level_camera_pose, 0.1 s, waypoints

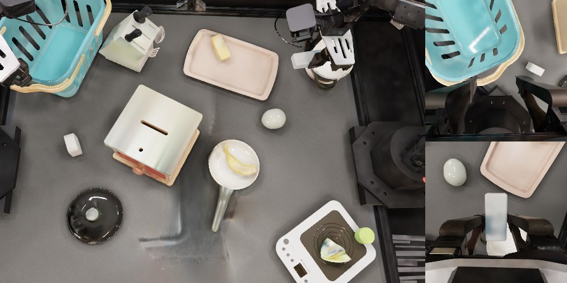R 278 652 408, -16 99 -1, -19 -2 98, 29. L -302 593 314, 11 99 13, 74 1 -67, 52. Camera 781, 9 95 30, 100 -10 0
R569663352484599499481498598029 L425648329511599513574501433052

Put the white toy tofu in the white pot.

R577664355483599497476499597019 L425648329511598513573501432052
